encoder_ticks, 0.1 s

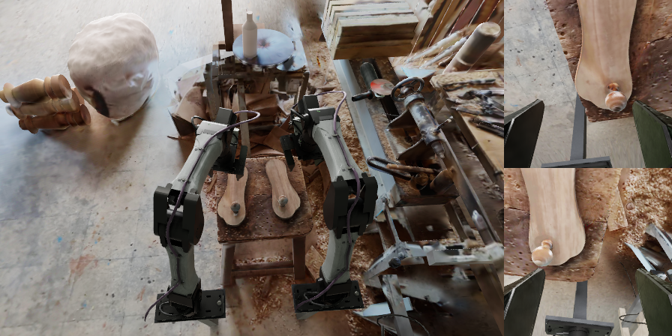R joints 5 113 108 -72 -2 -6, 390 -175 160, 22 6 -97, 19 -98 -2, 87. L joints -18 112 103 -67 -1 -5, 379 91 141, 24 -5 -97, -22 -98 0, 87. Camera -118 26 952, 54 -3 -84, -6 -100 0
2100,3329,3272,1231,2020,1983,87,1848,3328,3221,1290,2037,1994,87

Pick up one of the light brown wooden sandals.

2118,3356,3270,1268,2033,1997,87,1829,3368,3233,1316,2026,1970,87
